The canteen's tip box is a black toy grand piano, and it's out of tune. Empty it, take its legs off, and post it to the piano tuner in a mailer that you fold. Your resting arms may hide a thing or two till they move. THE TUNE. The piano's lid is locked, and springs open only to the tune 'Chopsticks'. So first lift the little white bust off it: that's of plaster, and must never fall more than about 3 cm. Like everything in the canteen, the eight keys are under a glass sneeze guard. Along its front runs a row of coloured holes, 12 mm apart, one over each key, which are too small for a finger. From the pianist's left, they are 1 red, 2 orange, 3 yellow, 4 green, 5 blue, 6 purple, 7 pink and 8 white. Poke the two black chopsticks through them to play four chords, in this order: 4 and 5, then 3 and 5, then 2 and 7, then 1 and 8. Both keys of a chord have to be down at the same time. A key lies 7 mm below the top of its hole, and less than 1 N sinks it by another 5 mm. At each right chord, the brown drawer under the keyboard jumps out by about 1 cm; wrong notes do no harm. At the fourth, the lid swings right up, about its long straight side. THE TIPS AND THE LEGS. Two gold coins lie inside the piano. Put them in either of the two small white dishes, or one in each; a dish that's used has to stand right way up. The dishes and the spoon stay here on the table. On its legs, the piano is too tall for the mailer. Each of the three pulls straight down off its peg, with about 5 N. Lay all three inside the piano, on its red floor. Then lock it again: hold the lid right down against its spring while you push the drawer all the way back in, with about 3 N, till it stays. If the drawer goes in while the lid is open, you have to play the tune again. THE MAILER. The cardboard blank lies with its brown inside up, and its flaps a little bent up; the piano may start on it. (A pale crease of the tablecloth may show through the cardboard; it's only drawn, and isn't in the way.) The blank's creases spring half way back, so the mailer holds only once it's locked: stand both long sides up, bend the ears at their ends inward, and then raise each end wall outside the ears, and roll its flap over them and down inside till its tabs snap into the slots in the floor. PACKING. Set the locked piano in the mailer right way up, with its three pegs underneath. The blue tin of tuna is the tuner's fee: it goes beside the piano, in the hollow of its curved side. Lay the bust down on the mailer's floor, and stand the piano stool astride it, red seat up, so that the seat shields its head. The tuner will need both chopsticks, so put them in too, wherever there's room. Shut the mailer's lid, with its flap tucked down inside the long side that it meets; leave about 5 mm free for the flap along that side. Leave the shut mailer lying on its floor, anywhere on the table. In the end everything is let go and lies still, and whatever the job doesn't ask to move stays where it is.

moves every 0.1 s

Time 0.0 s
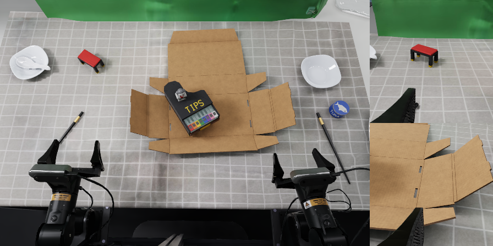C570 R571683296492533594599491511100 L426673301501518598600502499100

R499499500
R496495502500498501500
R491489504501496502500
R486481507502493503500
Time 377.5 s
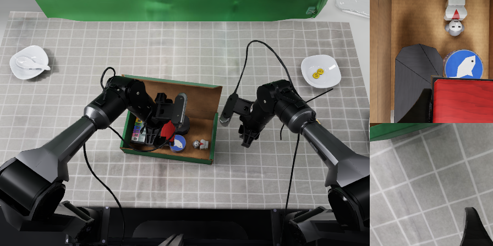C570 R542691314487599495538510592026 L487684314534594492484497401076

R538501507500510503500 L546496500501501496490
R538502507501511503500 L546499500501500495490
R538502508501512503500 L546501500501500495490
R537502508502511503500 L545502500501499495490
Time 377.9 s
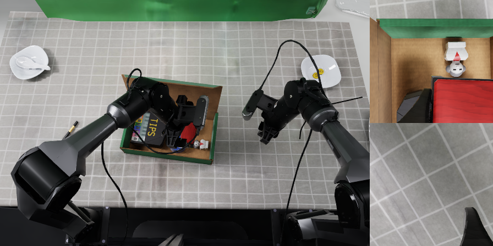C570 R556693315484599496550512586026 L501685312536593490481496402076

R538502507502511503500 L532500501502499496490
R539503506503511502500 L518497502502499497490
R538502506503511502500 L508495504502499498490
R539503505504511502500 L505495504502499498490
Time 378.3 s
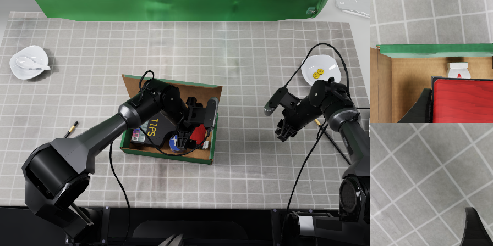C570 R570695317482598499561511579026 L506686312537592490481497402076

R540503505504511501500 L505495504502499498490
R539504504504511501500 L505496503502499498490
R539504502504511500500 L505496503502499498490
R539506501503511500500 L505495503502499498490
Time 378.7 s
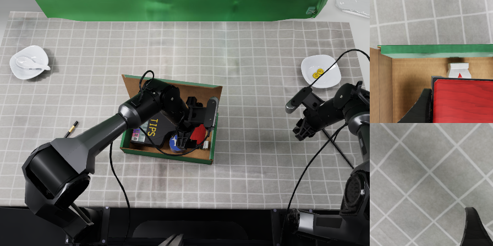C570 R584696318483598506571508570026 L506686312538592490481497402076

R539507500503510500500 L504496503
R539508499503510500500 L504496503
R539508497503510499500 L504496503
R536507497503510499500 L504496503
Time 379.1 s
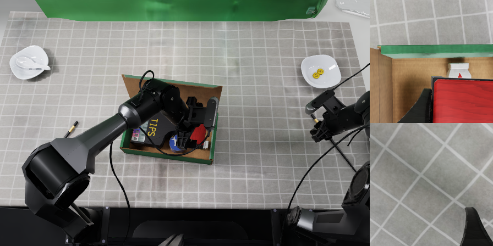C570 R597699317486598511579505561026 L506686312538592490481497402076

R525505498502507500500 L504496503
R520505498502505500500 L504496503
R518506498501505500500 L503496502
R517506498501505499500 L502497501
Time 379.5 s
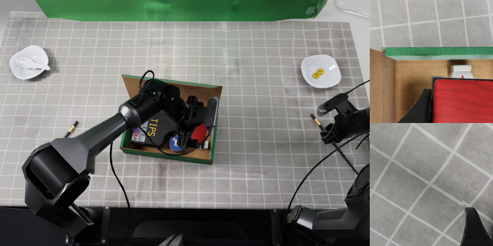C570 R604700316487598513583503556026 L506686312538592491482498402076

R514505498501504499500 L502497501
R512504499501503499500 L502497501
R510504499 L502497501
R509504499501502500500 L501498500
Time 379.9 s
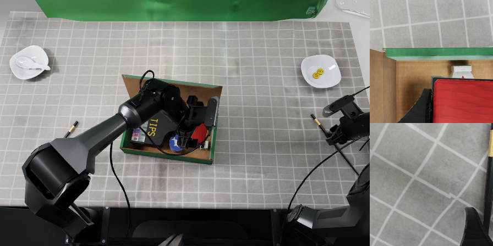C570 R609702315489598515585501553026 L506686313539592491482498402076

R508503499 L501498500
R508503499501502500500
R507502499
R504502500
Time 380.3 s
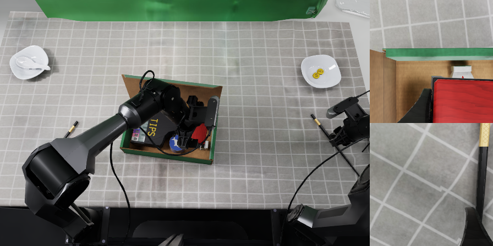C570 R612702314490598515586500551026 L507686313539592491482498402076

L501498500
hold
hold
hold
hold
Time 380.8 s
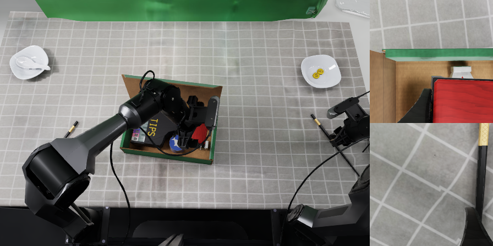C570 R612703314490598516586501551026 L507686312539592491482498402076

hold
hold
R499511504 L501507501
R498522506 L501515501
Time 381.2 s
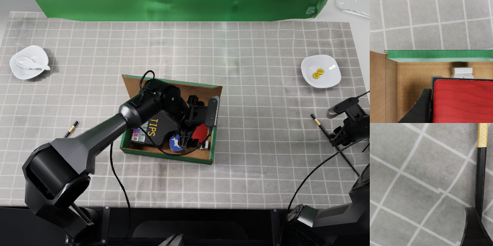C570 R612703314490598516586501551026 L507686313539592492482499402076

R497526506 L501524501
R496525505 L499532499
R496518504 L498535498
R496514502 L498534498
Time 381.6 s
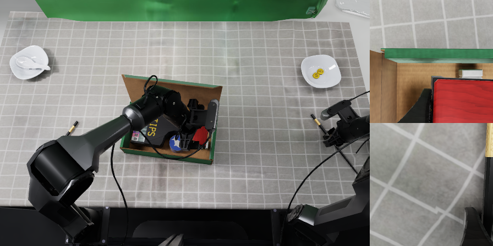C570 R612712316490598516586501550026 L508693313540591493484500401076

R497508501 L498525498
R497505500 L498523498
R497505499 L498522498
R497505499 L497522497
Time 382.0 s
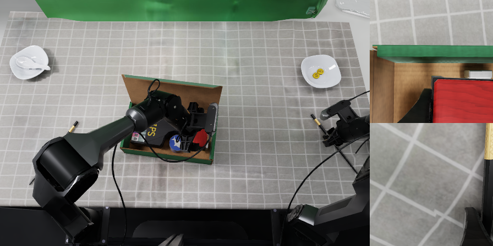C570 R612712317490598517586500551026 L508699314541591493484500401076

R497505499 L497520497
R498505499 L497517497
R498505499 L497516497
R498505499 L497516497
